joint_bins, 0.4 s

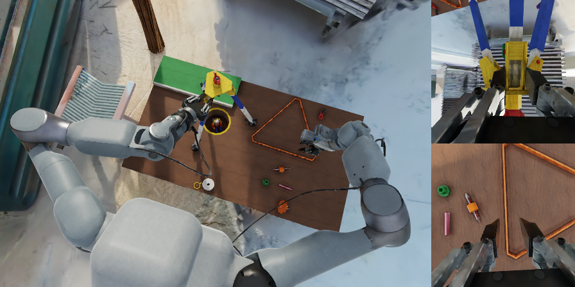R joints -139 -43 62 70 51 8 -50, 502 -332 285, 0 34 -94, 100 0 0, 28. L joints -10 -36 54 -133 77 -15 65, 507 60 530, 82 -27 -51, 31 95 -1, 22. Camera 115 -83 1541, 23 7 -97, 30 -95 0

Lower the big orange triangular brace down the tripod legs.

128 128 128 128 128 128 128 73 131 128 131 129 133 130 127 0
